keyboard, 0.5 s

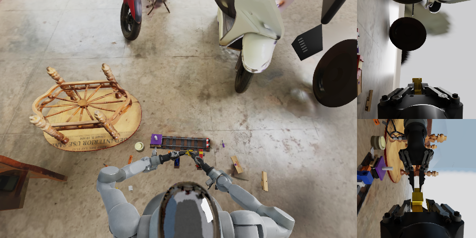R 70 1252 390, -70 11 71, -10 -99 5, 31. L 40 1258 400, 96 -8 25, -10 -99 6, 12. Camera 1541, -1 88 47, 100 1 0

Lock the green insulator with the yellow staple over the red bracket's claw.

R> d14 r1 s14 L> x12
